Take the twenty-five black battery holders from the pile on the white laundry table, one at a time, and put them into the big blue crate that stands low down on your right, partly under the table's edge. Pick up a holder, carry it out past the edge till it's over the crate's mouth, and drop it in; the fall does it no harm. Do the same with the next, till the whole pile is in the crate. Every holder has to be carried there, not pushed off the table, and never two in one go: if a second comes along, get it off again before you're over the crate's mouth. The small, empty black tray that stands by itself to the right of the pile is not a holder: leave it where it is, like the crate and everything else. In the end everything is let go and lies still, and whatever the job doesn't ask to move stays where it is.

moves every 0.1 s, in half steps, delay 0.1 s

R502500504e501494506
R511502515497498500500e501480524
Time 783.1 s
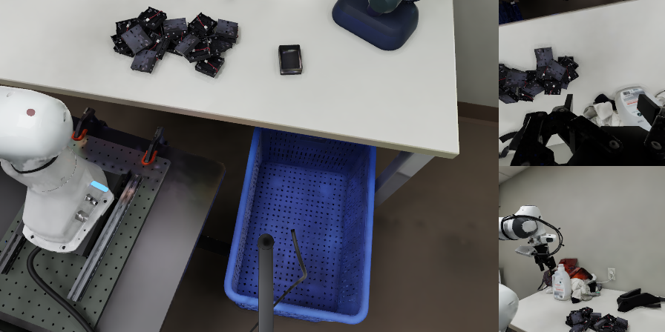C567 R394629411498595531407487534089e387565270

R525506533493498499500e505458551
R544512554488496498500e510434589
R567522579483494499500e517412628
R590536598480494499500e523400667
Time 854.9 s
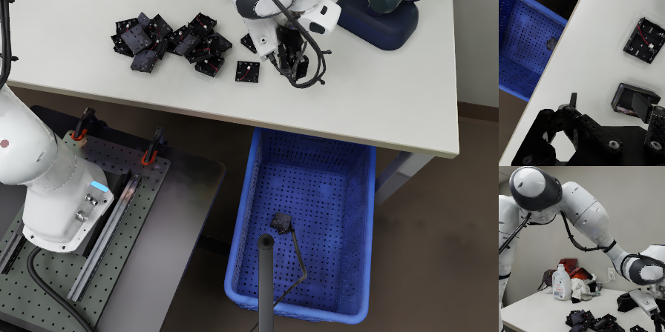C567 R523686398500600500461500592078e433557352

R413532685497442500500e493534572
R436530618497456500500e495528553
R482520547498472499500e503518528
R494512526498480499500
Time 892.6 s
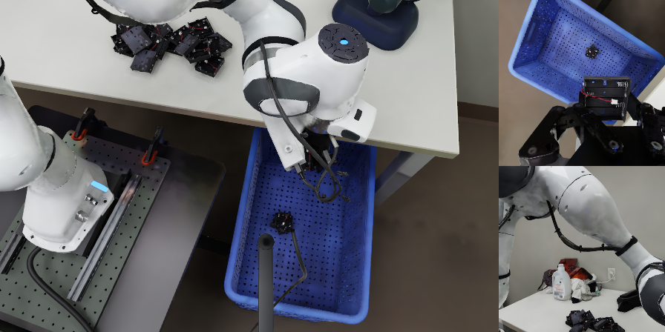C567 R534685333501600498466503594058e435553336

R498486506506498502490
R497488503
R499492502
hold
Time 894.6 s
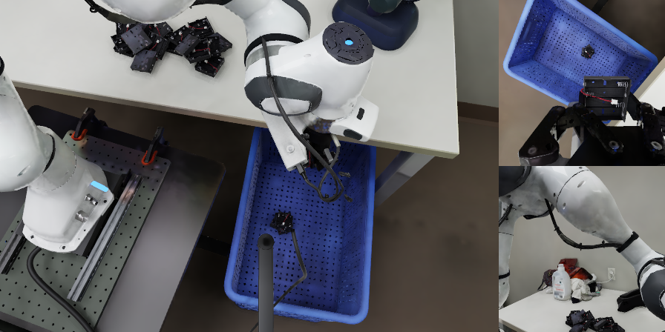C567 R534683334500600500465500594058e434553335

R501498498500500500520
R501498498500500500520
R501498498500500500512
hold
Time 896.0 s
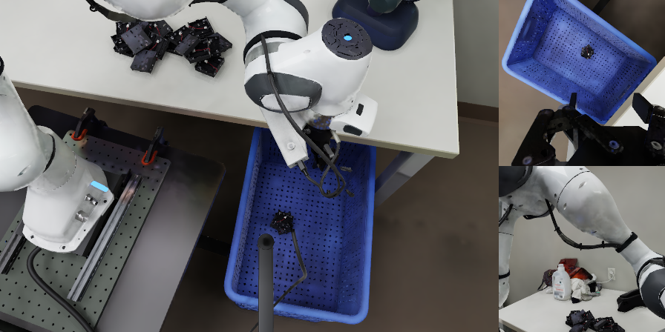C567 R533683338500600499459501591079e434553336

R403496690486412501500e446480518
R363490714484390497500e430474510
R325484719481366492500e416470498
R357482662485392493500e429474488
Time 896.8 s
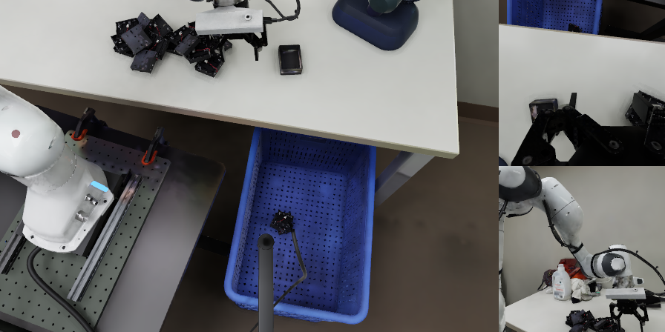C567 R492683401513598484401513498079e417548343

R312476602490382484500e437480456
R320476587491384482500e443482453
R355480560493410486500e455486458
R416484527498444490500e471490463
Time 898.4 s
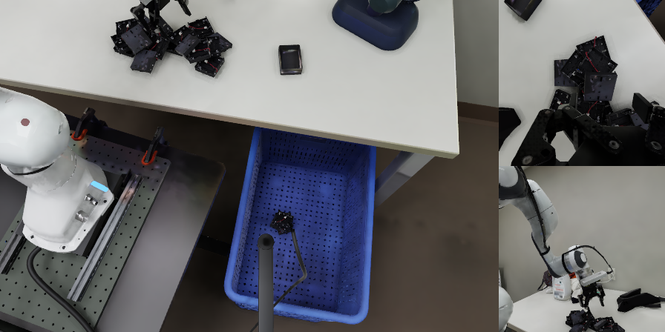C567 R457679421532594494431519430079e406545336

R502524504
R502546504501500498500
R506564505
R506574505
R508566506500506500500
R509558508500506500500
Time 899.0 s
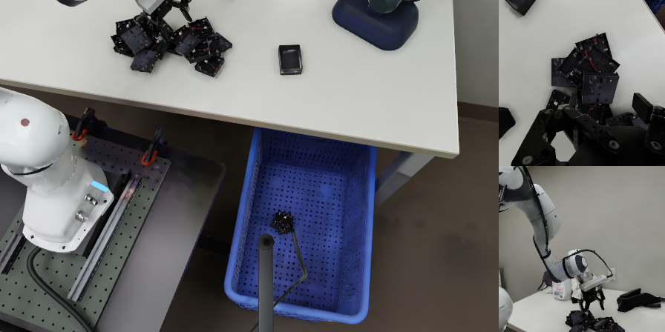C567 R457685420533594495433520429079e408546340

R514550509501508498500
R515542510501508498500
R515536510501508498500
R515532513501506498500
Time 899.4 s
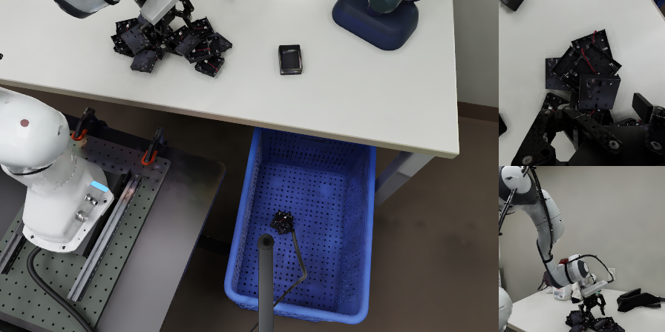C567 R458691420533594495433520429079e410547344

R514528514501506498500
R514528514501506498500
R515528513501508498500
R514528511501508498500
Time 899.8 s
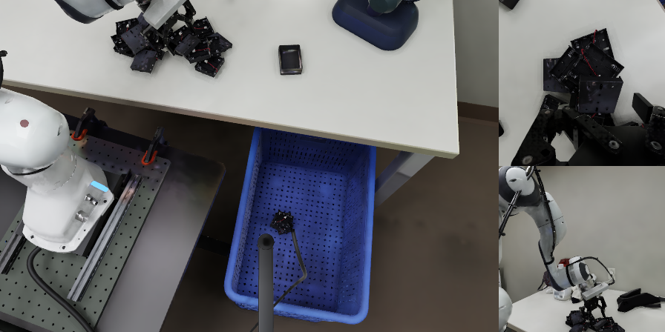C567 R459693419533594496433520429079e411548347

R513524513501508498500
R510518513500506497500
R510514513500506497500
R510512513501506498500
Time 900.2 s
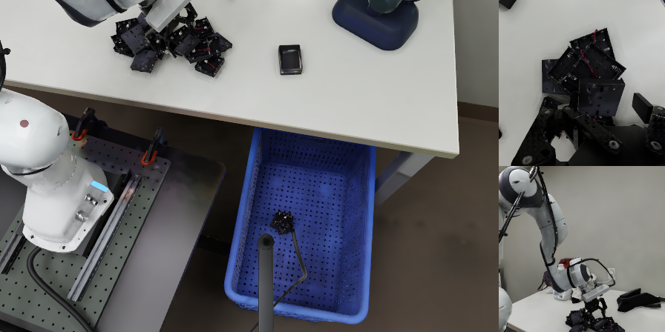C567 R460695419533594496433520429079e412549348

R508512512501506498500
R508512512501506498500
R507510511
R505508509
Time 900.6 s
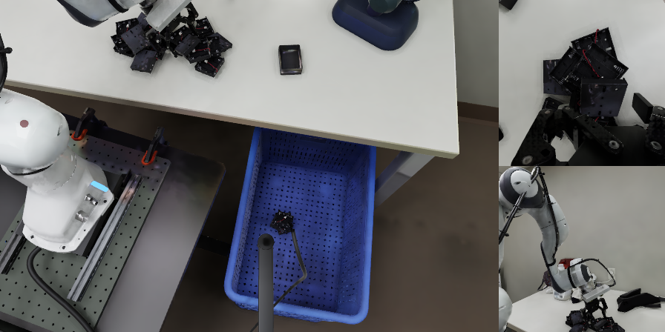C567 R460696420533594496432521430079e412549349

R503506505
hold
hold
R496496499
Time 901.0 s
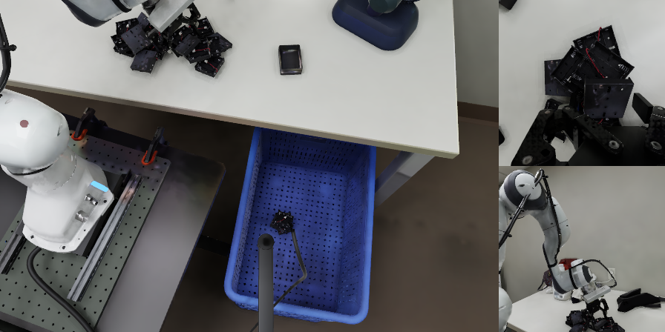C567 R461697421533594495431521431079e413550351

R496496499
R496496499
R497496497
R500496497
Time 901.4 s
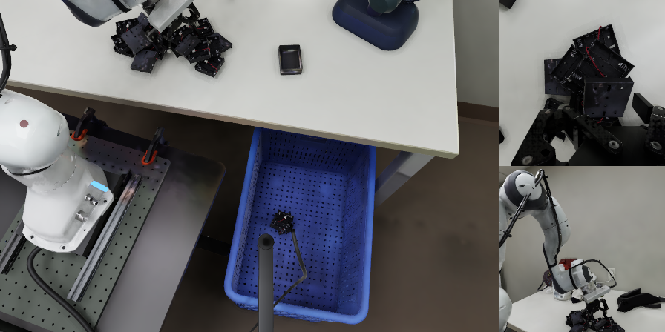C567 R461697421533594495431521431079e413550351

R500496497
R500496497
R500496497
R500496497
R500496497
R498496496
R498498496
R498498496
R498500496
R498500496
R498500496
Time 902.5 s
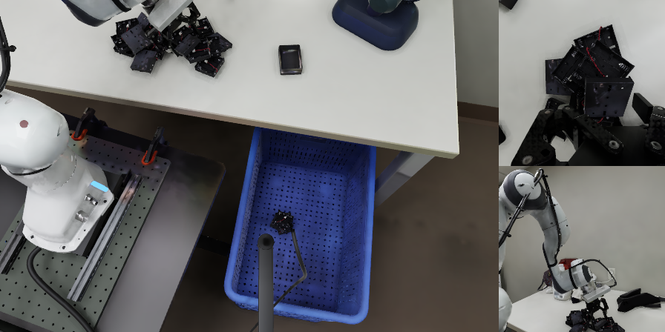C567 R461697421533594496431521431079e413550351

hold
hold
hold
hold
R500500500498500499460
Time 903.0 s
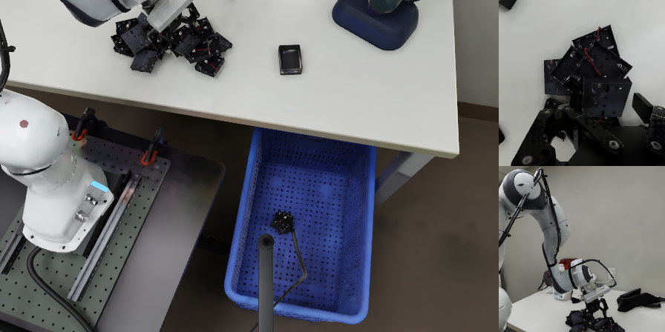C567 R461697421533594496431521431079e413550351

R500500500498500499460
R500500500498500499460
R500500500498500499460
R500500500498500499460
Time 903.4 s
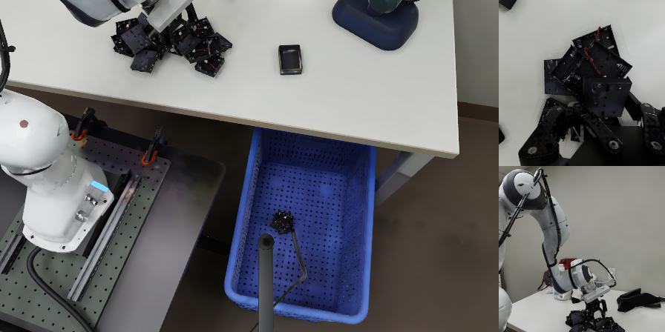C567 R460697421533594496431521431058e413550351

R500500500500502500460
R500500500500502500460
hold
hold
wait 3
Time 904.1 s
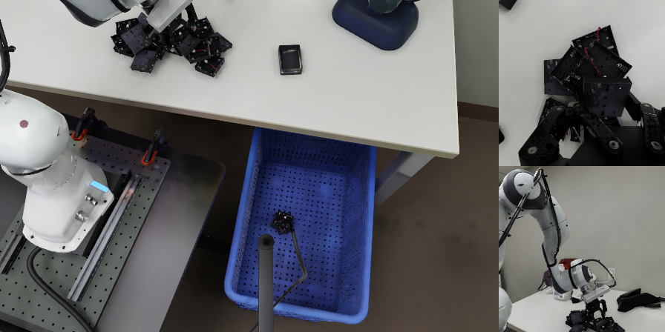C567 R460697421533594495431521431058e413550351

hold
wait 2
R499468502
R496436502
R495408503
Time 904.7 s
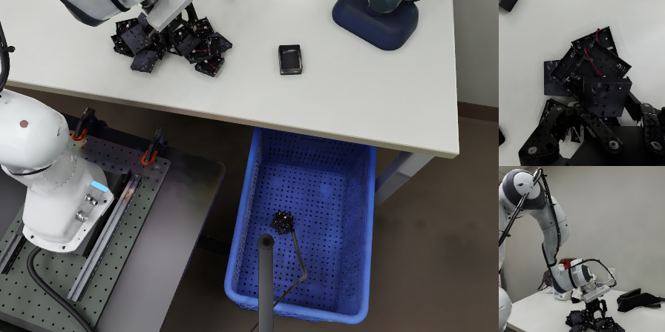C567 R461696421533594495430521432058e412549349

R492390504
R492396501499494502490
R490410500499492502490
R490444497500492503490
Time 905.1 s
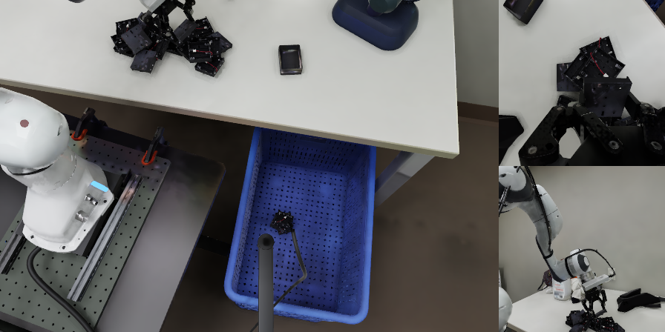C567 R460680421534594494429522433058e408546339

R491472498499492504490
R493494496499494504490
R493504496499494504490
R494506498499494504490
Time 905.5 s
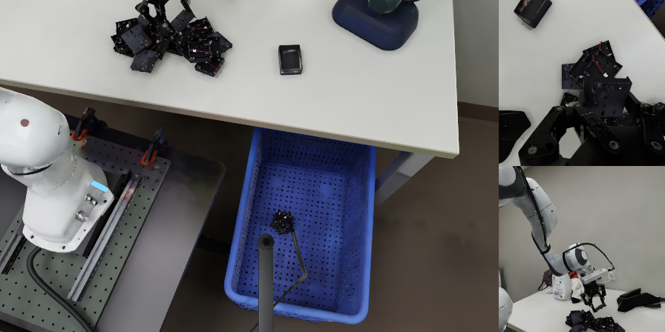C567 R460676421535594495429522433058e406545335

R494504501499494504490
R496502502
hold
hold
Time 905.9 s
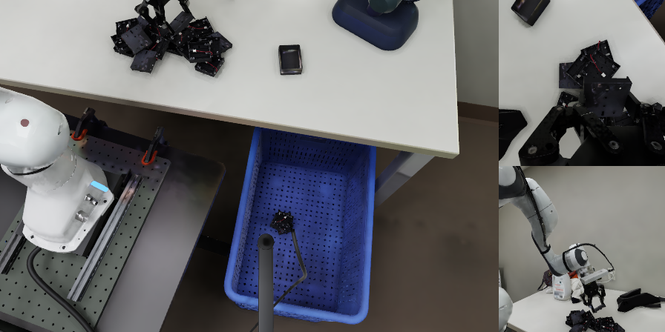C567 R459676421533594494430520431058e406545335

hold
hold
R517502496503508503490e503500503
R557506475505532507490e515502510
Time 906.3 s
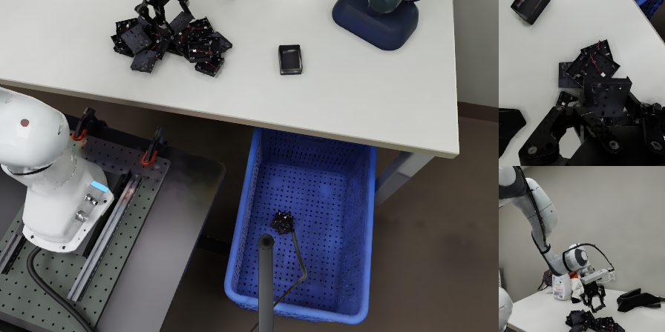C567 R459676421533594494431520431058e406545335

R620514439510568513490e532506518
R691520393514606517490e552512528
R746528345518640520490e575518538
R694526380511610512490e562518541
